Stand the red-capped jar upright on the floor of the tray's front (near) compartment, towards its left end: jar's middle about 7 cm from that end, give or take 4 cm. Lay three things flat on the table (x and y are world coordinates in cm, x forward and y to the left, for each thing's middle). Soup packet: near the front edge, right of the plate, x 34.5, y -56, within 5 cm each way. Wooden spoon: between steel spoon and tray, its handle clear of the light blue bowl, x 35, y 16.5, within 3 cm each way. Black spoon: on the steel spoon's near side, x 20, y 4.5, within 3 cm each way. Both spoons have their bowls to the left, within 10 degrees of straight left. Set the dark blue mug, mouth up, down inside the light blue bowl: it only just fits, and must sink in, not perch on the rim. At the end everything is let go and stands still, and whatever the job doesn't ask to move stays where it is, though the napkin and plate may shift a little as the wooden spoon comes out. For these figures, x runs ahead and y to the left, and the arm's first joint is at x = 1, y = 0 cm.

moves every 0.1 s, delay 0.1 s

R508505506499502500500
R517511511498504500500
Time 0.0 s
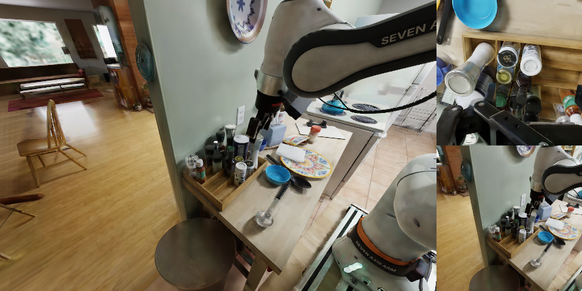C534 R537567365499598520435515425088e629485275

R532521522497508501491
R544528531496510501491
R554534538496512501486
R559538541495512501493
R561539542495512501488
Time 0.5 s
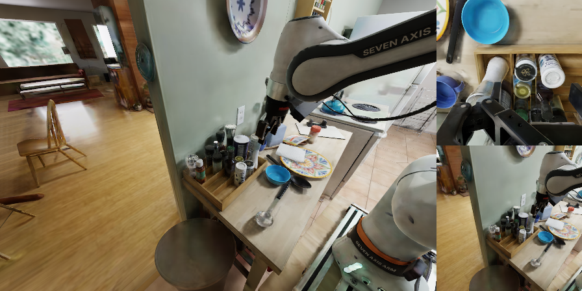C534 R549575373500599515426510433075e628484276

R561539543495512500494
R560540543496512500489
R558540544496512500493
R554543546495512500488
R551546548495512500494
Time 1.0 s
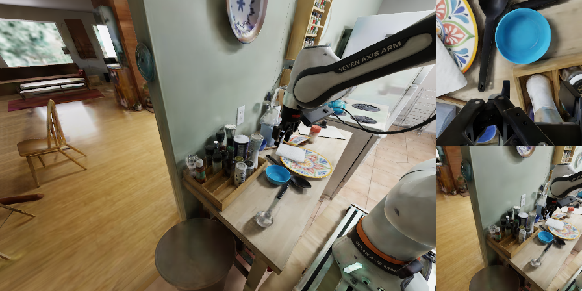C534 R571589388500600508415504448058e623482284

R543548550495512499491
R536548553494511499500
R525541549495509499493
R516535544495507499500
R507522531497504500500
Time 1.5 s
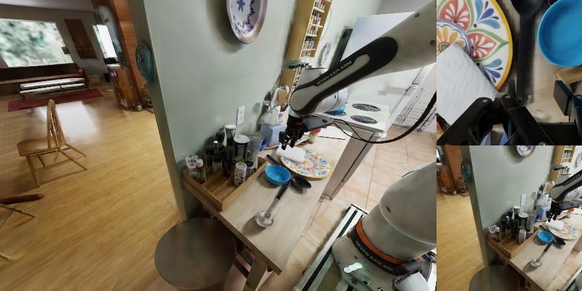C534 R587606403500600502408501462047e615479302

R502511521
R499503513
R499498508
R499496506
R500497505
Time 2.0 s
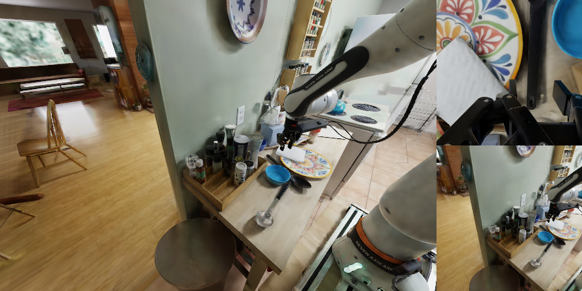C534 R588611408501600500407501465046e611480312

R500497505
R500497504
R500497504
R500497504
R500497504
R500497504
R500497504
R501498503
hold
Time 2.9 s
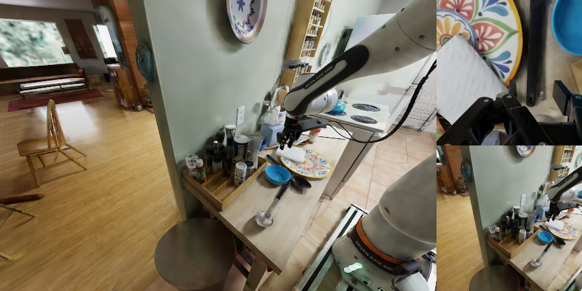C534 R588610409500600500407500464046e611480312

hold
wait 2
R495510505
R491520509
R483536517500499500491
R476550524500498500491
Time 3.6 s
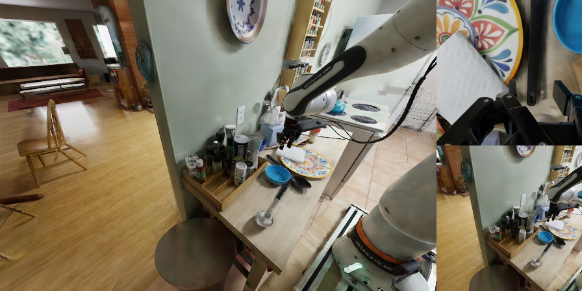C534 R587613411499600500407500464044e609482316

R476555522499498499491
R479556519
R485548513
R490539509
R492528505
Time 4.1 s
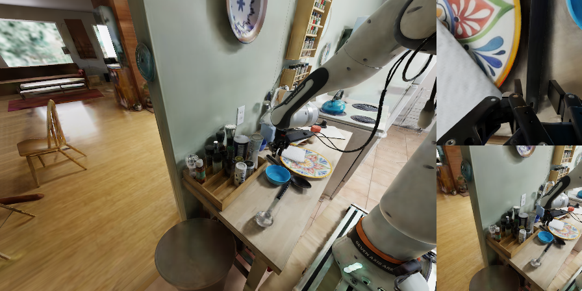C534 R582630416500600499407500463035e602486330

R493520503
R493514502
R493511501
R494508501
R494507500
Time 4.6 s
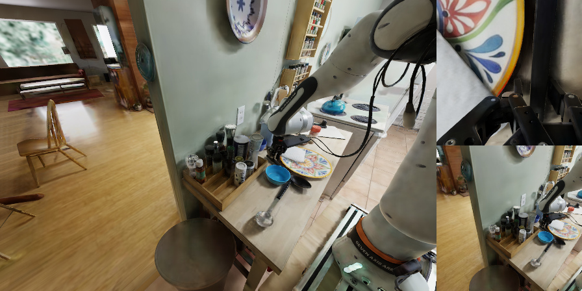C534 R582637417501600499407500463035e599490337

R494505500
R494503500
R494502500
R494501500
R495501500
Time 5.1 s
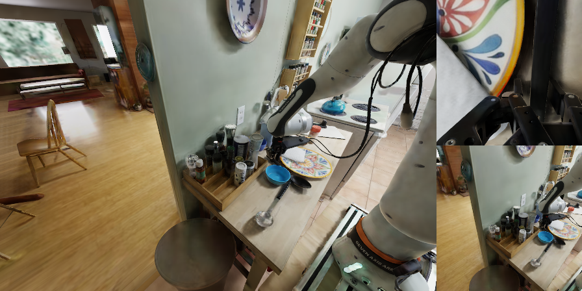C534 R582638417501600499407500463035e599490337

R497501500
hold
hold
hold
hold
R500499499500500500465
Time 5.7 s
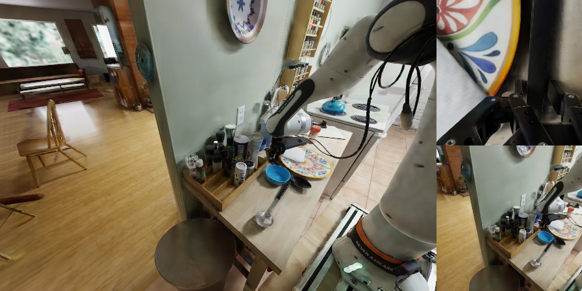C534 R581639417500600500407500463035e598490338

R500500499500500500465
R500499499500500500468
R500499499500500500477
R500499499500500500481
R500500499500500500481
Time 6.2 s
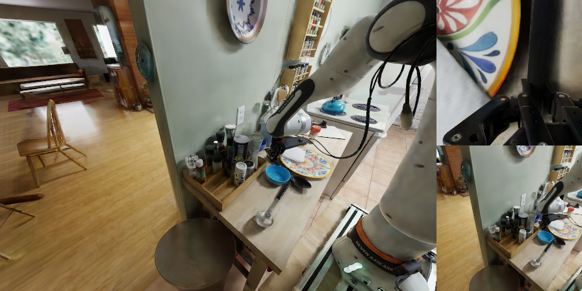C534 R581639417500600500407500463019e598490338

R498498496500496500481
R497496493500493500490
R497492493500493500490
R498489493500495500490
R500478494500497500490
R502467494
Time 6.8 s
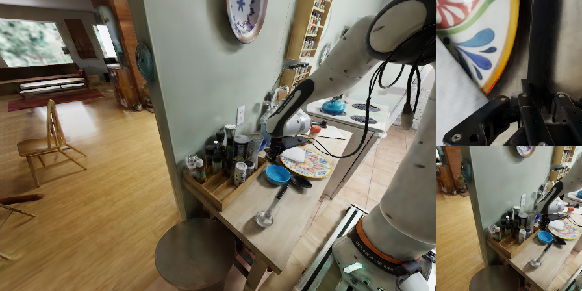C534 R579638417500600500409500458019e599490337

R503448491
R505433487499500499490
R513440467499511495490
R520453448498523491490
R525474430498532487490
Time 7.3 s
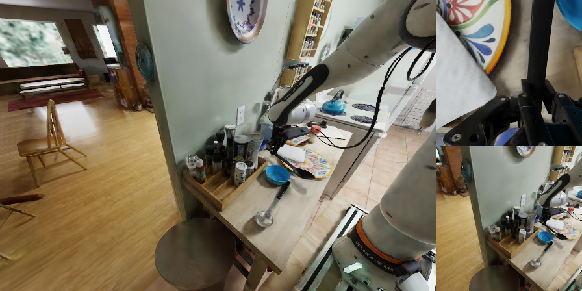C534 R579622414501600499407501464019e604484325

R526488420498536486490
R526495419498537486490
R526497420499538486490
R526496423499538485490
R528495425500538485490
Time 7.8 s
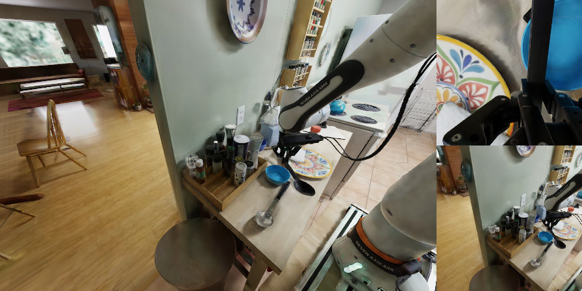C534 R585621389514599490401515508019e609480310

R529495426500538484490
R531495427501539484490
R533496427501539484490
R533497427501539484490
R531508435501536487490
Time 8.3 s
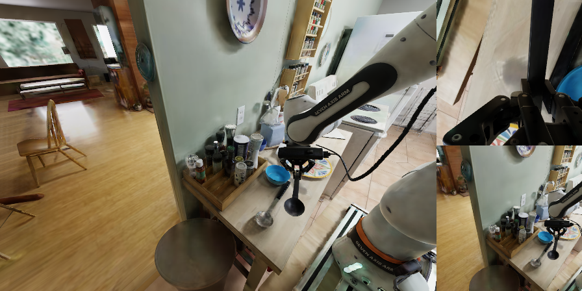C534 R591622363524595478419532550019e613479299

R528518444501533490490
R525525459501526493490
R521527471501521495490
R515525482502515497490
R511522488501511498490
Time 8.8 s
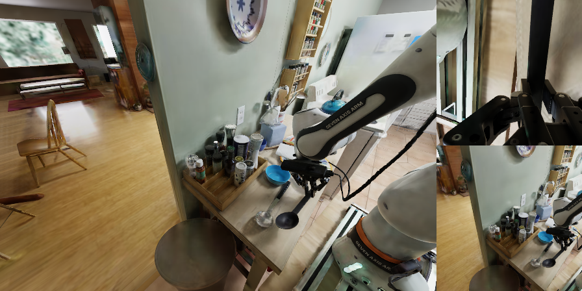C534 R597629350523593471439537570019e614480295

R508518493501508498490
R506515495500506498490
R506511496500505498490
R505509496500504498490
R505506496500504498490
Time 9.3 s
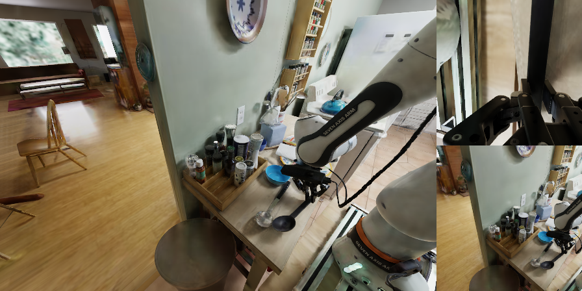C534 R598635348521593470443537574019e612479300

R505503497501503498490
R505502497501503498490
R505501498501503498490
R505501497501503498490
R505501497501502498490
R505501497500502498490
R505501497500502498490
R505500497500502498490
R505500497500502498490
R505500497501502498490
R505500497501502498490
R505500497501502498490
R505500497501502498515
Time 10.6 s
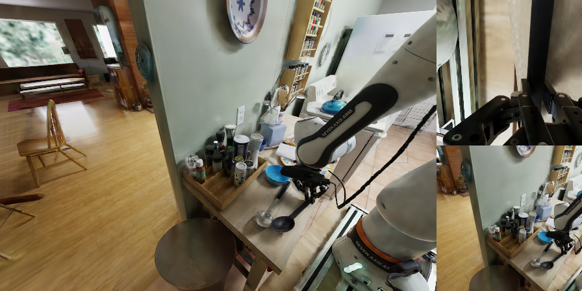C534 R598636348521593469444537574019e611479302

R505500497501502498515
R505500497500502498515
R505500497500501498508
R501488502
R498475507
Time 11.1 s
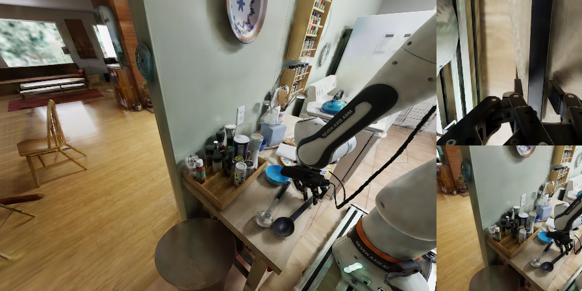C534 R599636348521593469446537575034e611479300

R500457522501500500500
R502442536502499501500
R514443554504498503507
R528450565504496504507
R541460571504495505511
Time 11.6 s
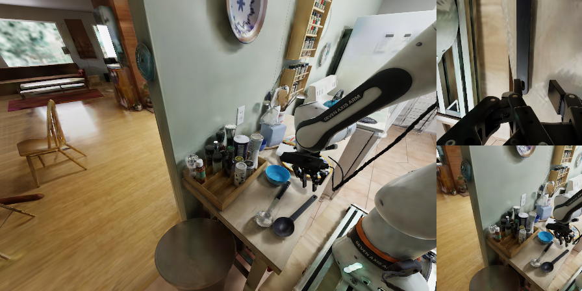C534 R599623358520594473446534577038e614480294

R547468572503495504505
R548472573502494504509
R548475574502494503505
R547477576501493503509
R548478577501493502505
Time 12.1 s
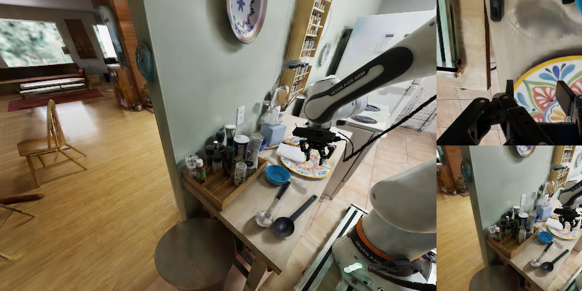C534 R613611385514597482441522578052e615480297

R548478579501493502509
R548479579501493503506
R547480579501494503509
R546480579501494504505
R546483579501494505508
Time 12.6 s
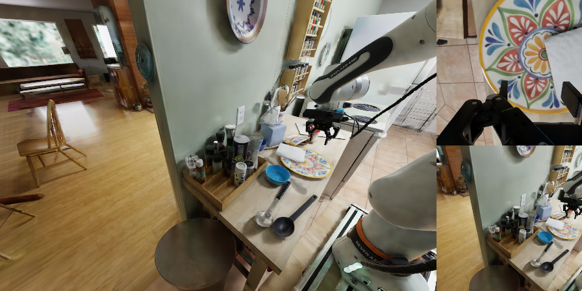C534 R629602412510599490436514576065e615481312

R545485580501494505505
R546491581501494505508
R547496583501494504500
R546503582501494504506
R545507581501494504500
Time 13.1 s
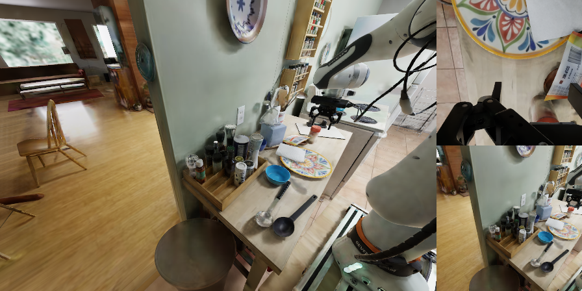C534 R645595440504600498432504573076e616486332

R538510569501494504500
R532510558500495503500
R521508538499496502500
R511504523498496501500
R504501512498496501500
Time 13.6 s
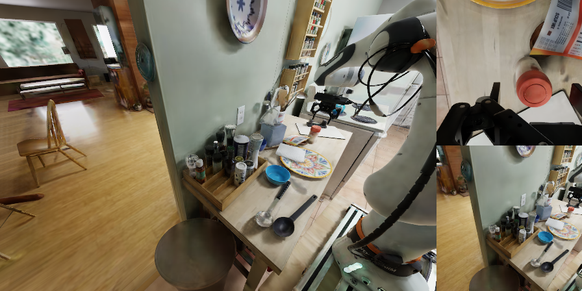C534 R657598460501600501430500572079e619496349

R501498506498497501500
R501498503498497501500
R502498501498497501500
R502500501498497501500
R502500501498497501500
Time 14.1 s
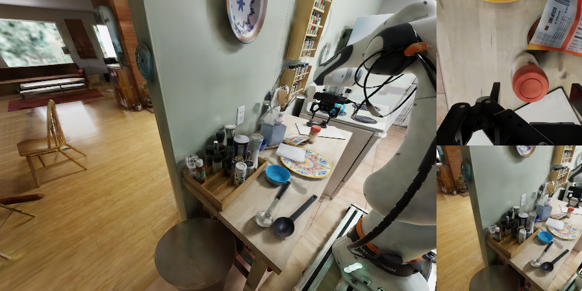C534 R657598462501600501430500571079e619498352

R502500501498497501500
R502500501498497501500
R502500501498498501500
R502501501498498501500
R503501501
R502501501
R502500501
hold
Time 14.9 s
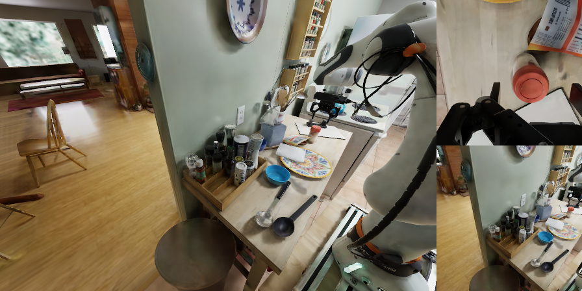C534 R657598462500600500429500571079e620499352

hold
hold
hold
R502501500
hold
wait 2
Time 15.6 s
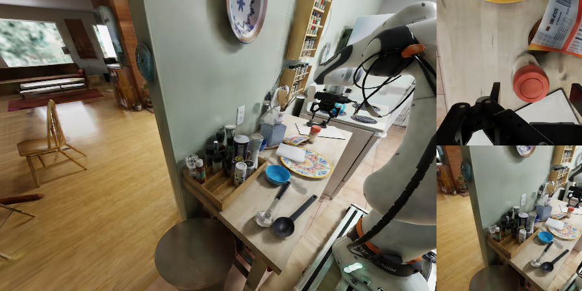C534 R657598462500600500428500570079e620500354

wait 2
R503511506
R506523512
R507540515
R508552516
R507551514
R504544511
